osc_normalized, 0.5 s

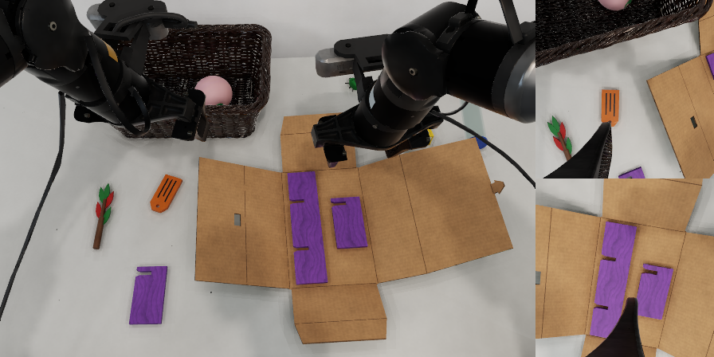R 321 -87 146, 17 11 -98, 19 -98 -7, 71. L 338 154 199, 28 -21 -93, -32 -94 12, 100. Camera 6 11 625, 50 4 -86, -1 -100 -5

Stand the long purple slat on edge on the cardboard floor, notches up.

[0.006, 0.222, -0.189, -0.064, 0.052, -0.128, -0.07, 0.002, 0.003, 0.000, -0.004, -0.003, 0.010, -1.00]
